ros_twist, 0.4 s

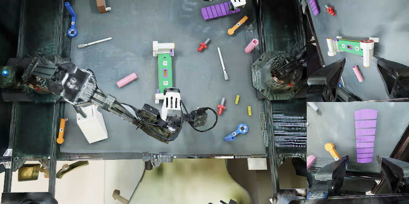R 291 -273 91, 0 -1 -100, 97 23 0, 62. L -108 -33 137, 61 -14 -78, -79 1 -62, 60. Camera -291 28 1039, 18 1 -98, -1 -100 -1

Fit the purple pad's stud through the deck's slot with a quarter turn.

right_twist: {linear: {x: 0.004, y: 0.005, z: -0.024}, angular: {x: 0.00, y: 0.00, z: 0.00}}
right_gripper: {position: 0.063}
left_twist: {linear: {x: -0.023, y: -0.006, z: -0.040}, angular: {x: -0.05, y: -0.16, z: -0.03}}
left_gripper: {position: 0.061}
